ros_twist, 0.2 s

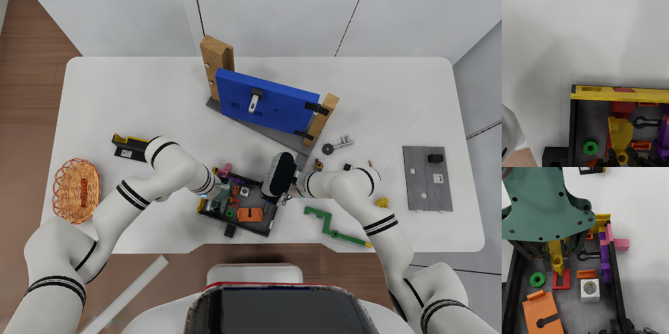R 315 -31 24, 17 47 -87, 94 -34 -1, 8. L 277 68 47, -6 -25 -97, 97 -24 0, 16. Camera 147 19 872, 25 -1 -97, -2 -100 1

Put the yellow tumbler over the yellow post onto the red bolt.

right_twist: {linear: {x: 0.000, y: 0.000, z: 0.000}, angular: {x: 0.00, y: 0.00, z: 0.00}}
right_gripper: {position: 0.000}
left_twist: {linear: {x: 0.001, y: 0.000, z: -0.017}, angular: {x: 0.00, y: 0.00, z: 0.00}}
left_gripper: {position: 0.000}
